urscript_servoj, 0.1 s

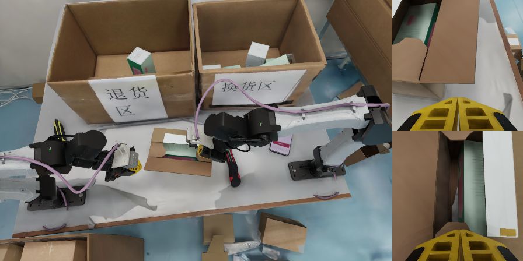R joints 83 93 74 -33 2 2, 61 -53 166, 11 60 -79, 98 -18 0, 0. L joints -77 64 40 -18 14 11, 34 152 150, -7 -76 -65, -100 8 1, 0. Camera -205 -24 865, 44 -3 -90, -11 -99 -2
servoj([1.4427, 1.6209, 1.2932, -0.5809, 0.0282, 0.0434]) # right
rq_move(255) # right
servoj([-1.3442, 1.1086, 0.6982, -0.3117, 0.2393, 0.1928]) # left
rq_move(255) # left

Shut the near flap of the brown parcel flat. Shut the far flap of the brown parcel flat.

servoj([1.3557, 1.6338, 1.3442, -0.6383, -0.0244, -0.0285]) # right
servoj([-1.5884, 1.1472, 0.6988, -0.2973, -0.1343, -0.1340]) # left
